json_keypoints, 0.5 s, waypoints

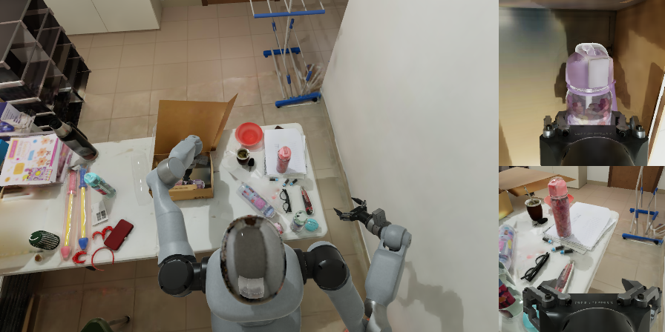R 297 -448 194, 72 33 -61, 42 -91 -1, 102. L 510 334 37, -32 31 -90, -94 1 34, 63. Camera -85 7 1404, 45 -3 -89, -8 -100 -1
{"right": {"points": [210.9, -488.5, 267.2, 272.1, -393.0, 194.8, 322.8, -503.7, 194.0]}, "left": {"points": [549.0, 296.5, 144.2, 471.3, 334.1, 51.0, 549.7, 333.0, 22.5]}}

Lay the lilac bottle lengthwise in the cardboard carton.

{"left": {"points": [550.3, 294.6, 143.5, 465.4, 332.4, 52.8, 558.3, 330.9, 19.1]}}
